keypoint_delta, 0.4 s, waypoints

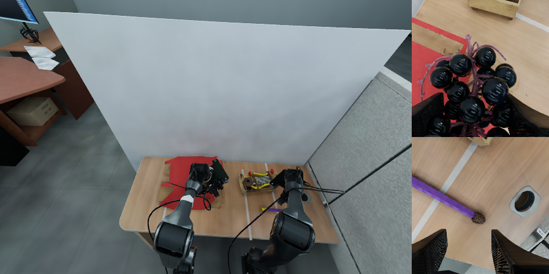R 440 794 350, 31 95 0, 79 -26 55, 47. L 56 768 409, 28 93 24, 45 9 -89, 64. Camera 924, 2 72 69, 100 -3 0

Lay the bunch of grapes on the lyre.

R528508483525491470482506523 L656491478489496489544503458
